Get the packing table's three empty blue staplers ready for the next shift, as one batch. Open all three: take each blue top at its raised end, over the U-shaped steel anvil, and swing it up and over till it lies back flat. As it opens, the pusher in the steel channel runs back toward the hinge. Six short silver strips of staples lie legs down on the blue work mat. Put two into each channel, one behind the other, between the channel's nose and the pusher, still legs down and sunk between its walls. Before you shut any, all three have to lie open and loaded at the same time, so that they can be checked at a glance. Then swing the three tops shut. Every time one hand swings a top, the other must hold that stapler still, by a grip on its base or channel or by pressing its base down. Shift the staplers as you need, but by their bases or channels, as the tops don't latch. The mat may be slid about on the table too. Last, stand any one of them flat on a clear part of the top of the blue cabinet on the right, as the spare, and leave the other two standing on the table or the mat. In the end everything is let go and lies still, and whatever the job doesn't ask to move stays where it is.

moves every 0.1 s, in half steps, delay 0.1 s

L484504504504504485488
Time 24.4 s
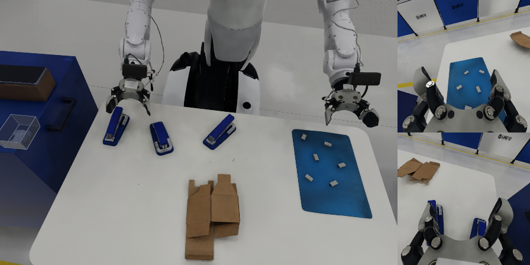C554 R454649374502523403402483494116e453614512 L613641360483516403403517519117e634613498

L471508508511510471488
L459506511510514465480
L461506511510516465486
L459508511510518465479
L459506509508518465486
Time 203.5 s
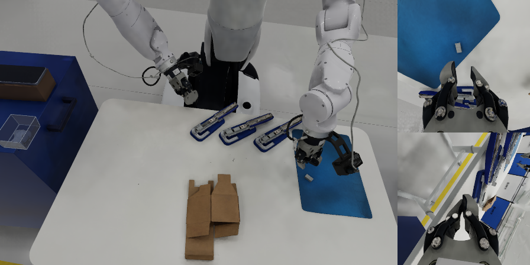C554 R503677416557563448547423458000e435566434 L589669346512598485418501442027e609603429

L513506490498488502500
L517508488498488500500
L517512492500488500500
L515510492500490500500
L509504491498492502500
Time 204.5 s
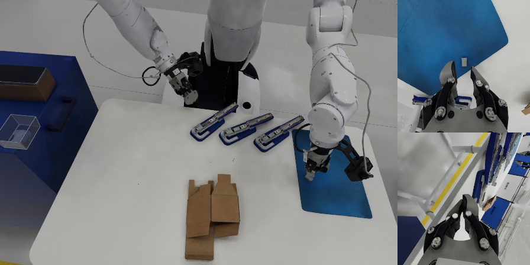C554 R503677416557563448547423458000e435566434 L595674342515598485427500431027e601602428

L498504502
L496502500
hold
hold
hold
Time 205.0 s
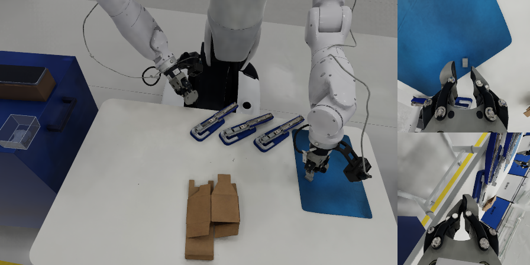C554 R503677416557563448547423458000e435566434 L595675343515598485428501431027e601603428

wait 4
L500506500
L500514500
L500520500
L500522500
L500518500
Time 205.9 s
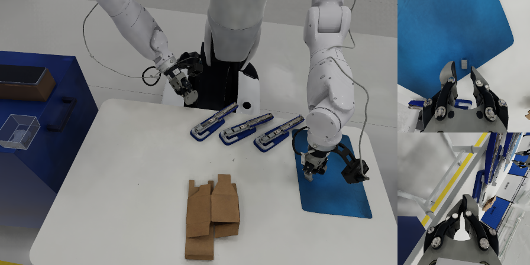C554 R503677416557563448547423458000e435566434 L595678342514598485427500431027e599602428

L500514502e478498501
L500510500e478500503
L495510505
L500506504
hold
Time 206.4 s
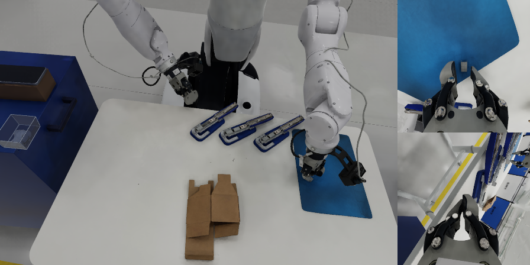C554 R503677416557563448547423458000e435566434 L595681342514598485428500431027e596602428

hold
hold
L502502500500500500473
L502502500500500500473
L500502502500500500485
L500500500500500500491
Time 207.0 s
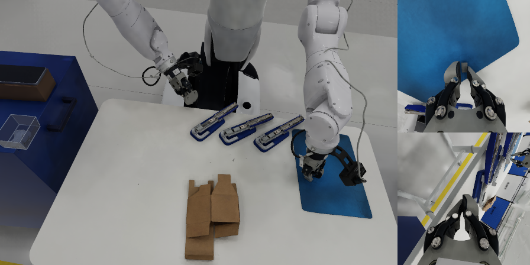C554 R503677416557563448547423458000e435566434 L595681342514598485428500431010e596602428

L500500500500500500491
L500500500500500500491
L500484500
L500468500
L483460508496516502491e492530533
L462464521493528507491e488546554
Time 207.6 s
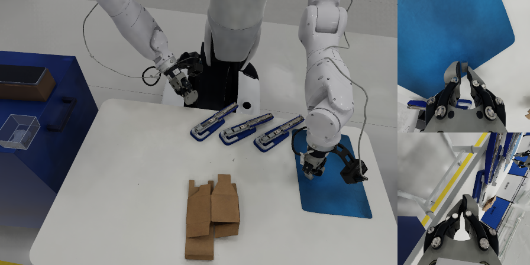C554 R503677416557563448547423458000e435566434 L594677343514598485426500433010e596603430

L438476536491532513491
L440478537489534509491
L461488525493522505491
L459490525495522505491
L447486530493530505491
